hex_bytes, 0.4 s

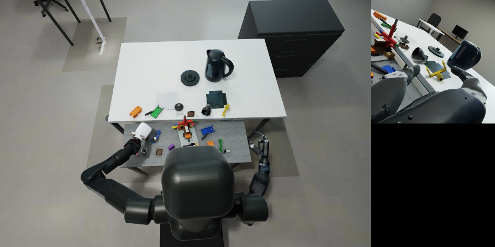R 373 938 323, -68 3 73, 62 -51 59, 45, tips -1 95 168, -4 160 182, -10 98 117, -31 99 119, -48 100 120. L -291 1087 411, -37 88 30, 64 0 77, 39, tips -7 109 158, -6 171 168, 8 110 110, 33 113 109, 41 114 111. Camera 1092, -1 92 40, 100 2 0

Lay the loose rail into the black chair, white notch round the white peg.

8008008008008008006FC8008008008008008008008008008008008008008008008AC76287890A6725357F3800800800800800800800800800800800800800800800
